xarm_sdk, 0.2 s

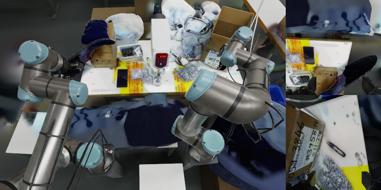R 496 -494 214, 23 -2 -97, -95 23 -23, 88. L 372 359 423, 45 0 -89, 1 100 0, 88. Camera -178 48 1096, 48 -3 -87, -10 -100 -2
right.set_servo_cartesian([495.9, -493.8, 214.3, -166.9, 1.9, -103.5])
right.set_gripper_position(850)
left.set_servo_cartesian([371.7, 359.3, 422.9, 179.9, 26.9, 179.1])
left.set_gripper_position(850)

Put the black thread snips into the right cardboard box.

right.set_servo_cartesian([512.2, -507.2, 133.3, -171.8, -3.4, -81.4])
